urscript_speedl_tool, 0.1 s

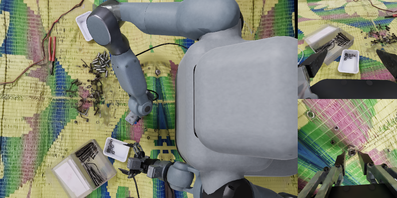R -31 1325 36, 0 100 0, -80 0 60, 28. L -118 1135 -183, -79 59 14, 18 0 98, 101. Camera 1358, 0 100 6, 100 0 0

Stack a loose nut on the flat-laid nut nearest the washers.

speedl(in_tool([0.047, -0.051, -0.054, -0.03, -0.04, 0.33]), a=5) # right
rq_move(181) # right
speedl(in_tool([-0.010, -0.104, -0.015, 0.00, 0.00, 0.00]), a=5) # left
rq_move(0) # left
